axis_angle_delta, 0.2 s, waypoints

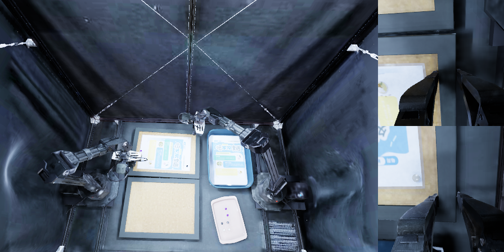R 347 -45 35, -11 31 -94, 99 -3 -12, 26. L 124 310 52, -25 -3 -97, 2 100 -4, 26. Camera -211 11 1238, 44 -2 -90, 2 -100 3

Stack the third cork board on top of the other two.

right position: 0.2 -0.1 3.6; rotation: 0.27 -0.96 -0.02 1.9; gripper: 0.0
left position: -0.3 0.0 2.5; rotation: -0.61 -0.38 0.69 1.1; gripper: 0.0
